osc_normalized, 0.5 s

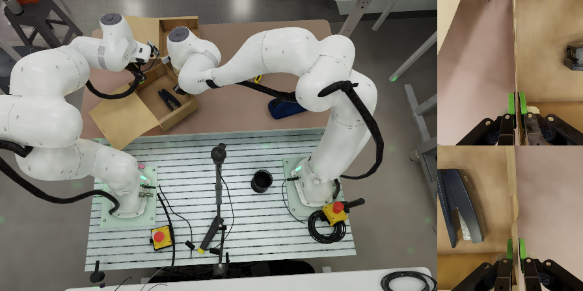R 335 117 71, 0 0 -100, 59 -81 0, 8. L 410 331 72, 0 0 -100, -80 -60 0, 4. Camera -295 28 1081, 35 -2 -94, -6 -100 0

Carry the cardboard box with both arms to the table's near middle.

[-0.002, 0.000, 0.265, 0.000, 0.000, 0.000, 0.99, 0.000, 0.000, 0.263, 0.000, 0.000, 0.000, 1.00]
